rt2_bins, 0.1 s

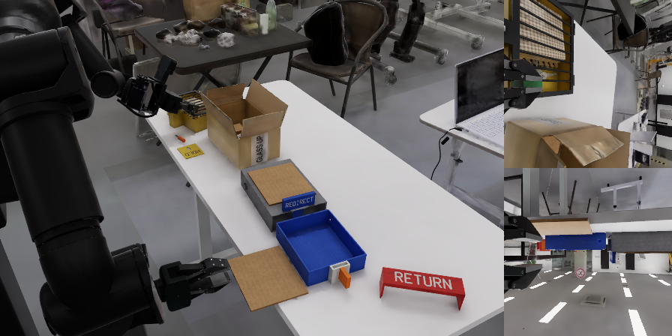R 259 -234 53, 100 -5 1, -1 0 100, 31. L 424 442 83, 83 23 -51, 27 -96 0, 8. Camera 39 -869 761, 34 75 -56, 91 -42 0

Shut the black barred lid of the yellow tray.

0 128 128 128 128 128 128 183 128 128 127 128 128 128 194
